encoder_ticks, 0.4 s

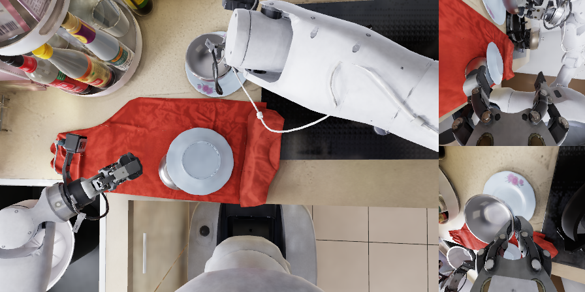R joints 22 -86 -32 -69 76 42 23, 514 53 94, 25 26 -93, -6 -96 -28, 6. L joints 133 -49 -125 -124 -32 -4 -60, 269 255 153, 47 -82 -34, 1 -38 93, 93. Camera 298 7 700, 2 12 -99, 1 -99 -12
2296,1068,1680,1258,2913,2531,2309,6,3560,1494,621,633,1685,1999,1365,93

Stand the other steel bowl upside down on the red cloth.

2214,1163,1800,1268,3120,2524,2390,0,3458,1454,654,648,1712,1914,1462,120
